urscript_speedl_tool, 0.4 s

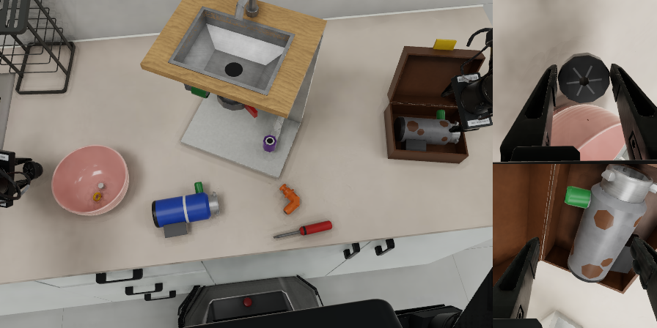R 420 661 422, -2 95 30, 16 30 -94, 70. L -445 696 303, 10 82 56, 15 -57 81, 38. Camera 763, 0 91 42, 100 0 0

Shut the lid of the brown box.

speedl(in_tool([0.015, -0.092, -0.051, 0.17, 0.32, -1.15]), a=5) # right
rq_move(109) # right
speedl(in_tool([0.000, 0.000, 0.000, 0.00, 0.00, 0.00]), a=5) # left
rq_move(190) # left
